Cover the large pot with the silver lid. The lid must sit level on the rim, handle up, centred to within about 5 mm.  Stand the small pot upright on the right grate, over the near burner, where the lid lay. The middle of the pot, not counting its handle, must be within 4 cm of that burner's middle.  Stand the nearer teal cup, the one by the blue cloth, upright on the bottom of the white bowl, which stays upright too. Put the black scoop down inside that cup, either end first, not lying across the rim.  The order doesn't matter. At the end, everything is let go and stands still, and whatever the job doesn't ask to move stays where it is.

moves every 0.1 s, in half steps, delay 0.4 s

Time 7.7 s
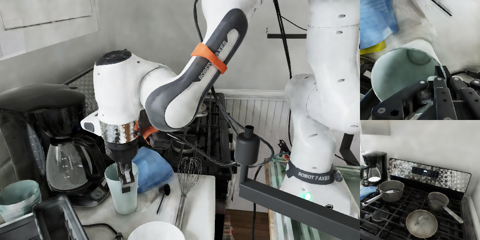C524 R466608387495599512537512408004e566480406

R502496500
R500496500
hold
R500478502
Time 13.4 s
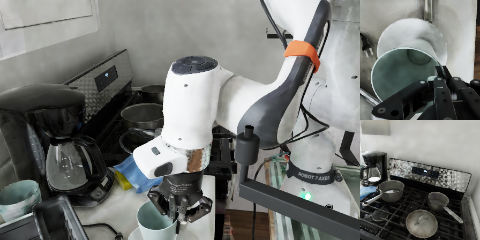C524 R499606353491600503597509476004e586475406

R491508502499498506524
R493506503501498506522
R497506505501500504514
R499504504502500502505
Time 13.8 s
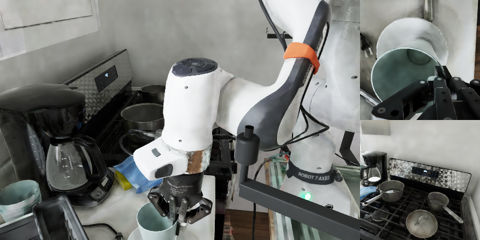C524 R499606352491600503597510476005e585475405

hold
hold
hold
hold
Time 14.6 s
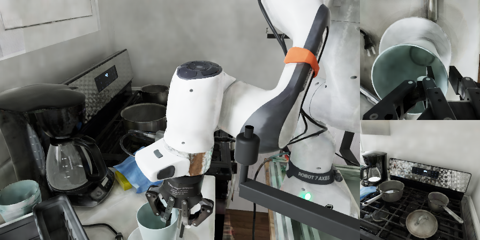C524 R498607353488599503597512478028e585475405

R504460499
R506426501
R511396506
R511394518500500498512
R509406526499500496512
R512438523497498495509
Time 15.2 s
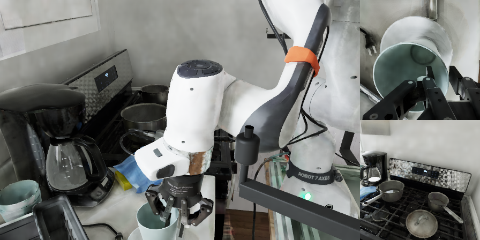C524 R497606353487599503597513477028e586475406

R513466517497498493500
R514484509498496491500
R515492505498496491500
R516494503498496491500
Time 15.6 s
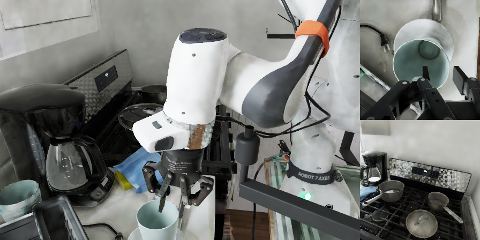C524 R496593355485599504596516476039e594474409

R516494503498496491500
R512492502499496494500
R508490500
R505492497
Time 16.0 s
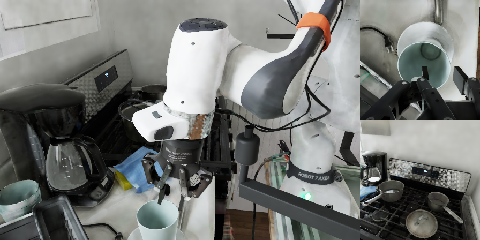C524 R496591356486599504596515476040e596474411

R503494495
R501498496
hold
hold
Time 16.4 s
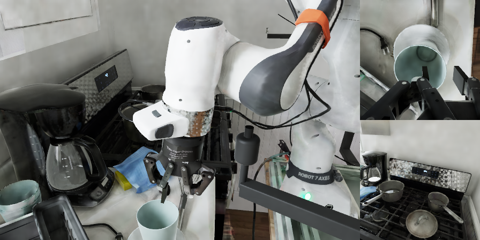C524 R498590357488599503597512477040e596474411

hold
hold
R491504516505504495500
R483506535511508488500
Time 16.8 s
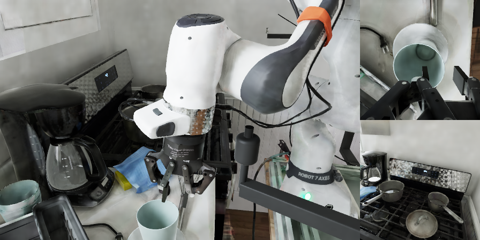C524 R498590356488599503597512478040e597474412

R470512555518512481500
R455520568523514476500
R446530577528516473500
R441540580531516470500
R442550576533518470500
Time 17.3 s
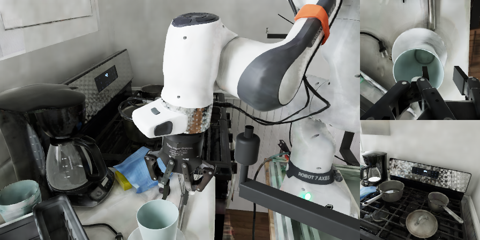C524 R498589360493600506596508475040e595474411

R442556572533518468500
R444564566533518470500
R446568564535520470500
R447576559535520470500
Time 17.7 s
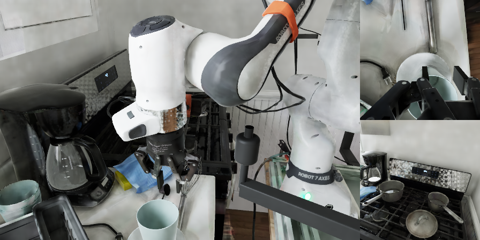C524 R494592372510598518595497468040e584476407

R450578553534520472500
R457562538526514481500
R461558533524512484500
R468550528521510488500
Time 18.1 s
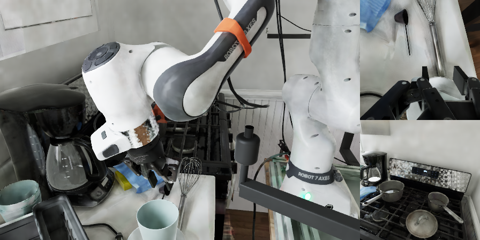C524 R490600381528591530590486459040e568480402

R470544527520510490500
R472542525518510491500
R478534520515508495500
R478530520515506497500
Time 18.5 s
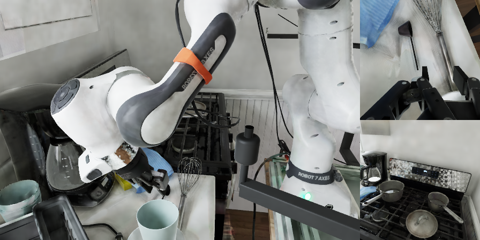C524 R486608386540584536586480453040e554487398

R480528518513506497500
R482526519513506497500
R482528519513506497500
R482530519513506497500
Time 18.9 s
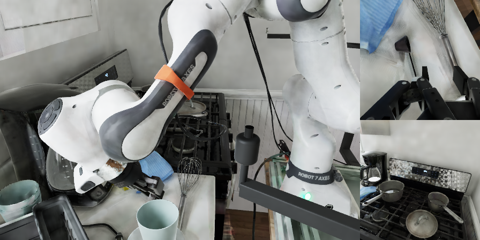C524 R485612388546580539583478449040e548492396

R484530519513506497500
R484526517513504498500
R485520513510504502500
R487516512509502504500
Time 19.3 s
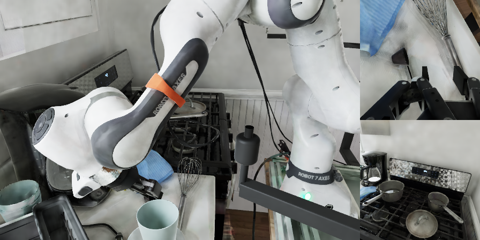C524 R484614389549577541581476447040e545495394

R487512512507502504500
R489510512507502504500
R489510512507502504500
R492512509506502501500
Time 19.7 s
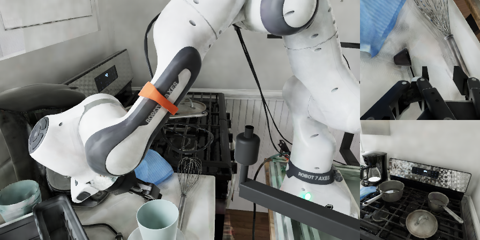C524 R484616390551576541580476446040e542497394

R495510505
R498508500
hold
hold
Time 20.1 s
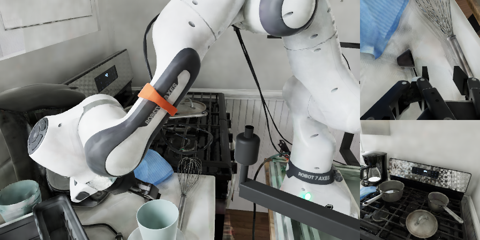C524 R483616391550575543580478445040e542498394

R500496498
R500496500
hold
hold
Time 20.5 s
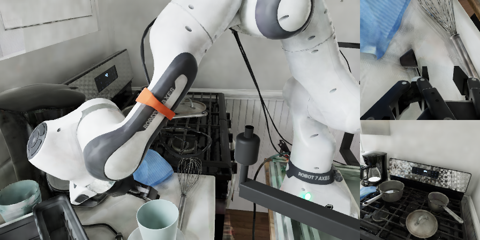C524 R482618391550575543580478444040e541499394

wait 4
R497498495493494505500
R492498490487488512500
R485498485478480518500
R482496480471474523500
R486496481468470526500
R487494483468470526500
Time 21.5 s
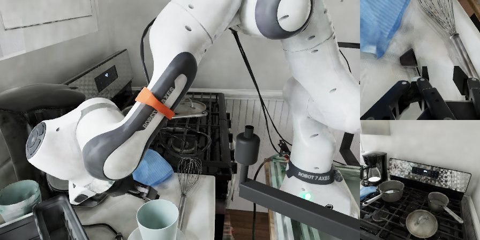C524 R481617391550575543581479445040e541498394

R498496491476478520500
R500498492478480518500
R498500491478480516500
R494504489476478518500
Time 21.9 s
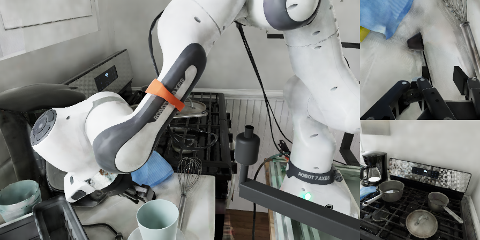C524 R477617387536585538588481457040e545494396

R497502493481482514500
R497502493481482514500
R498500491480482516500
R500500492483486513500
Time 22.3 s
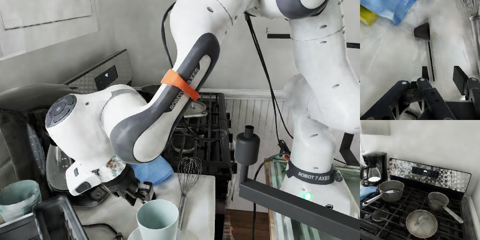C524 R475617385527591533593484466040e550490398

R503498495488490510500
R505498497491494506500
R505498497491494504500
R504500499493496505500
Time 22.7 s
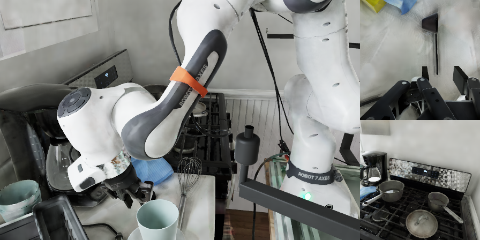C524 R474618384520594528595487473040e552488400

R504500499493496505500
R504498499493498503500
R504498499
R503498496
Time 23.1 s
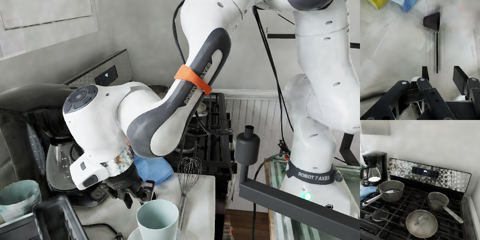C524 R474618384518595527596489476040e554487401

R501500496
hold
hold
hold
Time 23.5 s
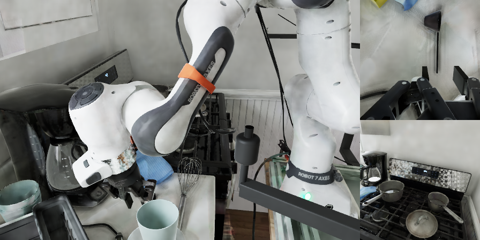C524 R474618384516596525597490477040e555486401

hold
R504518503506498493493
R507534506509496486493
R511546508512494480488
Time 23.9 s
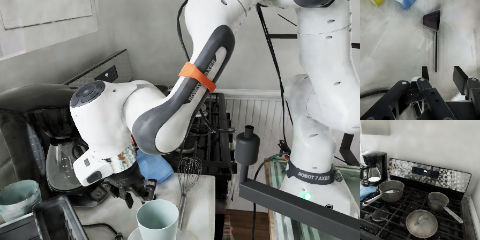C524 R474617383516596524597489477040e555486401

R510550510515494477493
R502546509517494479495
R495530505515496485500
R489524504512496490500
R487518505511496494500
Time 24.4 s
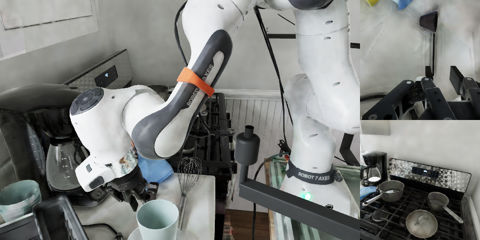C524 R477622384522594526596484478025e553488401

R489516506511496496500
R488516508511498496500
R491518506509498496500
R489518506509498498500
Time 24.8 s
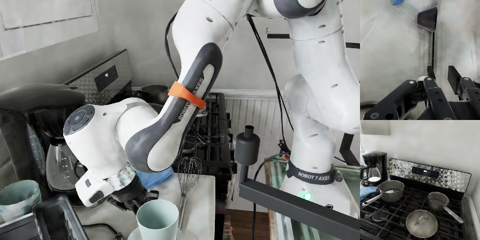C524 R478626384526592528596480479025e549491399

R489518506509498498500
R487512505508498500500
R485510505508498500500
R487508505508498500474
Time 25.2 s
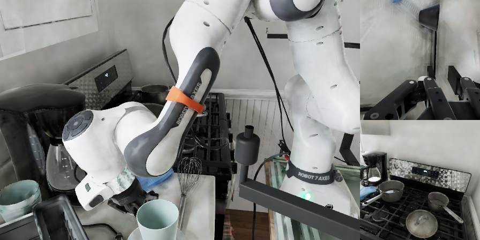C524 R478629384527592528595478479025e547492399

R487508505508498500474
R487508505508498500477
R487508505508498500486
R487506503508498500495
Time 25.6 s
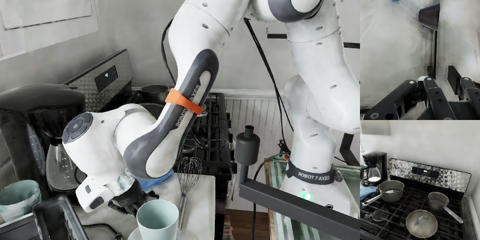C524 R478629384527592528595478479024e547493398

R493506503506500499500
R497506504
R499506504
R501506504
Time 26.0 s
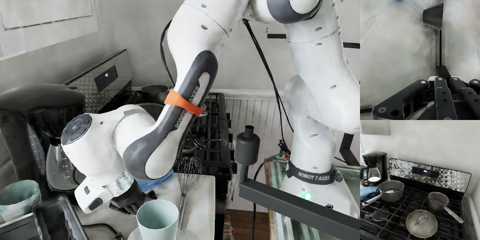C524 R477630385527592530596479480002e546493398

R501506504
R502506502
R502506502
R502506502
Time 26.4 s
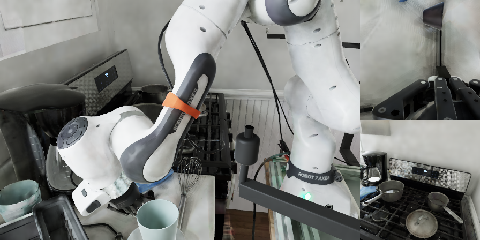C524 R476629385527591532596479479002e545494397

R502506502
R502506502
R502506502
R502506502
R502506502
R502506502
R502506502
R502506502
R502506502
R502506502
R502506502
R502506502
R502486502494502501497
R502466502489504504497
R505430495474506507497
R509394487461506510497
R515370478450506516497
R524360472445504519497
R535364468444502523497
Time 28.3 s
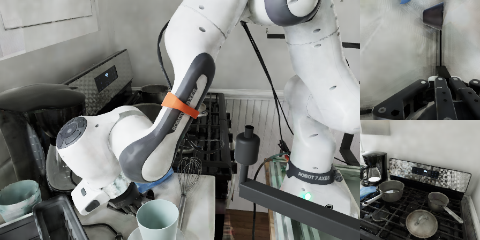C524 R476629385527591531595479478002e547492399

R542372466444502525497
R544380466446502526497
R543384468446502526497
R541390470447502528498
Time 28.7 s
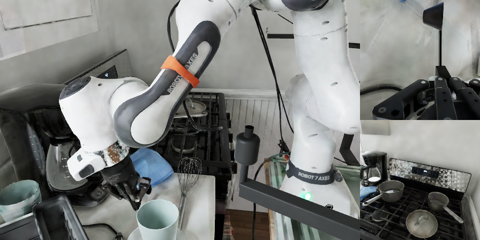C524 R474615382524597511595479478002e555486403

R539392469449502528498
R537400467449504530498
R538406465449504530498
R541416461449504530498
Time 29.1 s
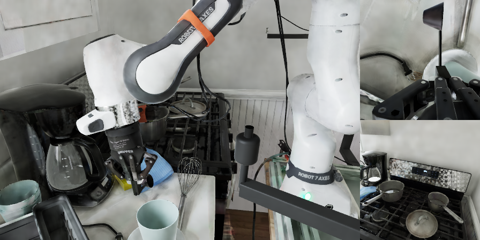C524 R477597375514597482596483480002e572478408

R541424457451504531498
R543434450451506531498
R544442446453506529498
R538460463467506524498
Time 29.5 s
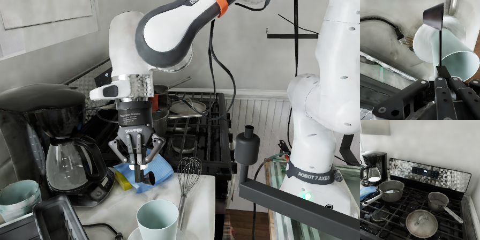C524 R479584367504590457597487481002e584475411

R537470469471506523498
R532476472473506523498
R530478472475506521498
R529480477478504520498
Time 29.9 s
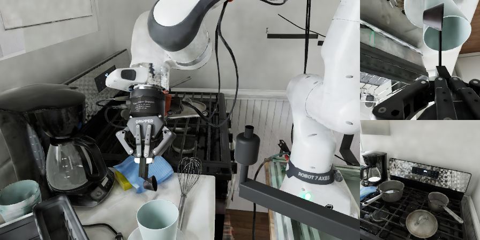C524 R483576358495578437598491481002e593474413

R526484483482504519498
R523484488484504517498
R520486494489506516498
R517488495489506516498
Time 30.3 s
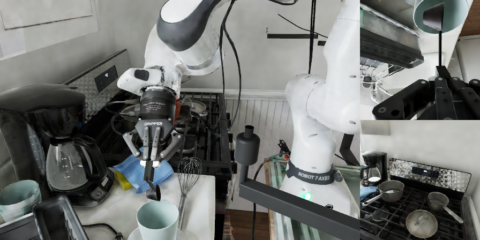C524 R486575353490570429598493480002e597474414

R517488495489506516498
R517488495489504516498
R516488501493504515498
R513488507495504513498
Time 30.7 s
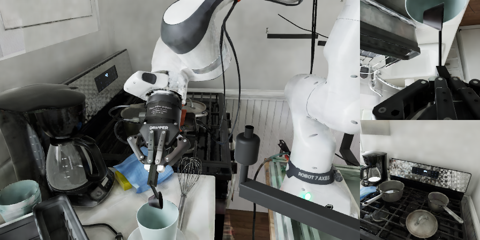C524 R488574349488563424598495480002e598474414

R512488511498504512498
R510488512498504512498
R509488514498504512498
R509488514498504510498
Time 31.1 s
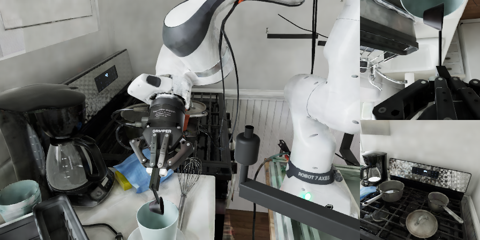C524 R489574346486560421598496480002e598474415

R510488512500504508498
R509488508501504506498
R505492503
R504496501
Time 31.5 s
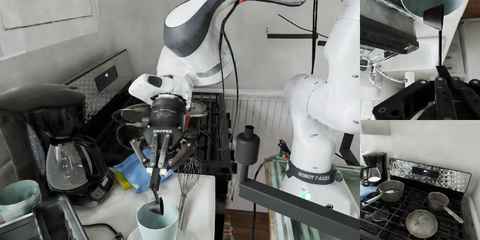C524 R489574347485559421598498479002e599474415

hold
R496504497
R495504497
R495504497
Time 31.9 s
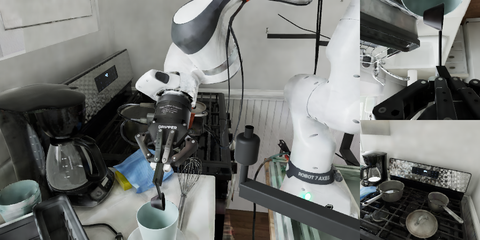C524 R490572348482559421597501478002e603475416

R495504497
R495504497
R494504499
R494504499
R494502499
R494500499
R494498499
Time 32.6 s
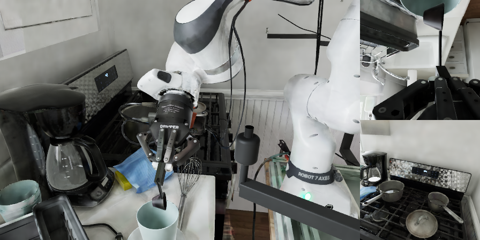C524 R491572348481559421598501478002e604475416

R496498499
hold
hold
hold
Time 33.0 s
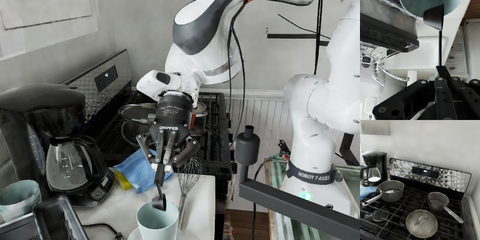C524 R491573348482559421598501478002e603475416

hold
R500520502
R497540504
R497566505
R496586507
R496598509
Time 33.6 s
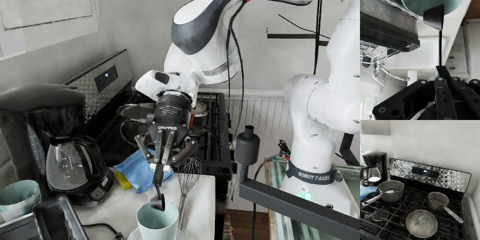C524 R490573348482559421597501478002e602474416

R496602509
R496596511
R494588511
R492566509
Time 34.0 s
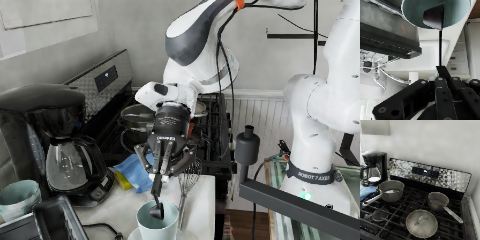C524 R489580348481559421597500477002e596474414

R491548506
R489530504
R491520504
R493510505
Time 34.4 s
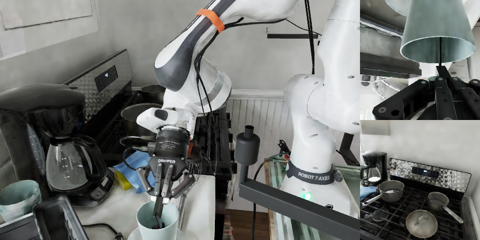C524 R489594349482559421597499477002e586475411

R495506505
R495502505499498504514
R497500504499498504509
R497500504499498504508
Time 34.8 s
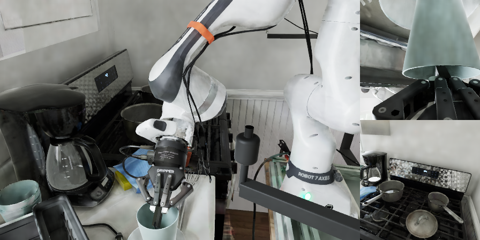C524 R488600349482559422597499477002e581476410

R499500504
hold
hold
R503498496
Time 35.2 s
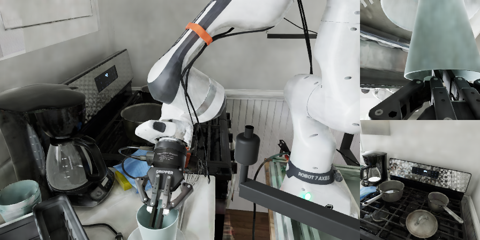C524 R488600349482559422597500478011e580476410

R503498495
R503498495
R503498496
hold
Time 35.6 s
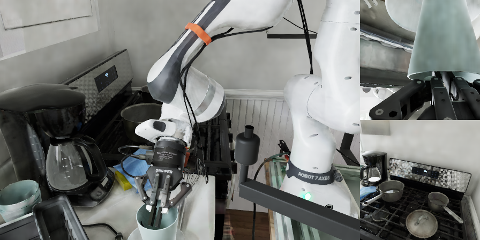C524 R487601350481559422597501478011e580476410

R503482505505500497500
R504466511511500496500
R508432522524500493506
R510402533535502491506
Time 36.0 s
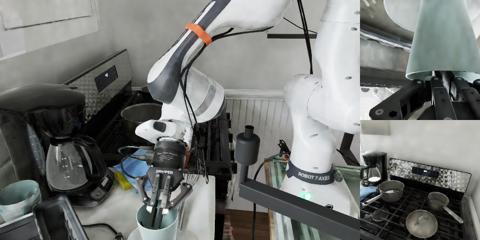C524 R488600350482559421598501478011e581476410

R513386548542504492517
R519382557546506495513
R522412564542508496523
R521444566533510499514
R522474562527508497512
